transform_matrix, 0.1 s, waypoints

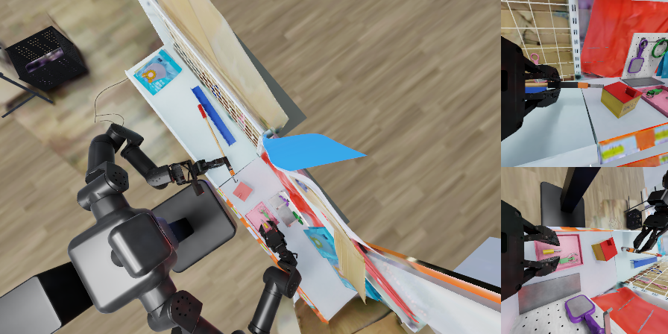R 389 -234 57, -3 58 -82, 100 -2 -4, 29. L 397 154 85, 84 -19 -50, -50 6 -86, 16. Camera 418 -52 1194, 6 10 -99, 84 -55 0
right matrix: 0.037 0.999 -0.027 0.389 0.817 -0.015 0.576 -0.234 0.575 -0.044 -0.817 0.057; gripper: 0.029
left matrix: -0.193 -0.500 0.844 0.397 -0.980 0.059 -0.189 0.154 0.045 -0.864 -0.501 0.085; gripper: 0.016

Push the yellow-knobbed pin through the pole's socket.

right matrix: 0.026 1.000 -0.012 0.391 0.819 -0.015 0.574 -0.252 0.573 -0.025 -0.819 0.051; gripper: 0.030
left matrix: -0.199 -0.508 0.838 0.397 -0.979 0.069 -0.191 0.155 0.040 -0.859 -0.511 0.085; gripper: 0.000
